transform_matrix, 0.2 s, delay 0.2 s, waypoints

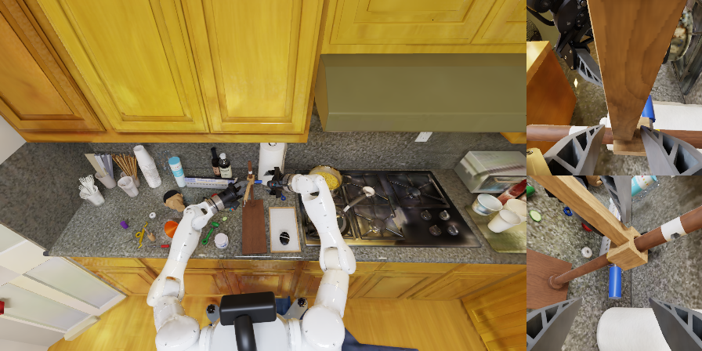R 657 -85 248, 57 59 -57, 71 0 71, 60. L 653 7 246, 57 -82 2, 3 0 -100, 31. Camera -87 -37 1111, 67 -4 -74, -6 -100 -1
right matrix: -0.415 0.709 0.570 0.657 0.806 -0.003 0.591 -0.085 0.421 0.706 -0.570 0.248; gripper: 0.060
left matrix: -0.821 0.031 0.571 0.653 -0.571 -0.001 -0.821 0.007 -0.025 -1.000 0.019 0.246; gripper: 0.031

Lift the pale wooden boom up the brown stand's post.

right matrix: -0.408 0.708 0.577 0.657 0.805 -0.019 0.593 -0.085 0.430 0.706 -0.562 0.249
left matrix: -0.819 0.018 0.574 0.659 -0.574 -0.009 -0.819 -0.001 -0.010 -1.000 0.017 0.247; gripper: 0.000
